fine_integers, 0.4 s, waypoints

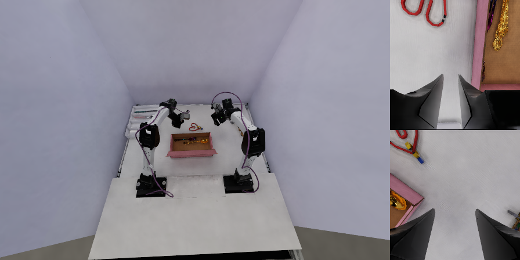R 437 -196 144, 48 35 -81, 65 -76 6, 63. L 425 115 103, -1 -53 -85, -100 -3 3, 22. Camera -167 16 957, 54 -3 -84, -3 -100 1
43665,-19612,14369,-26542,-10091,-9002,6261,42466,11502,10292,19387,-18617,5169,2215

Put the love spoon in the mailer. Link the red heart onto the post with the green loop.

43460,-25609,15369,-27355,-8431,-10509,6280,43562,8462,9492,19422,-18660,5393,2350
